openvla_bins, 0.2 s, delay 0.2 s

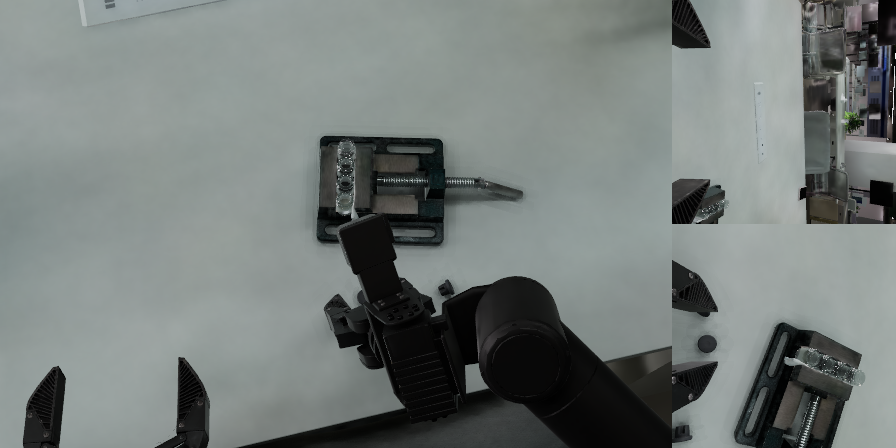R 35 81 1082, -19 -15 97, 93 -34 13, 47. L -194 114 879, -6 -84 54, 100 -7 1, 108. Camera 1095, 0 -32 -95

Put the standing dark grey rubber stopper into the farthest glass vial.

127 127 135 128 128 128 71 128 128 128 128 128 128 255
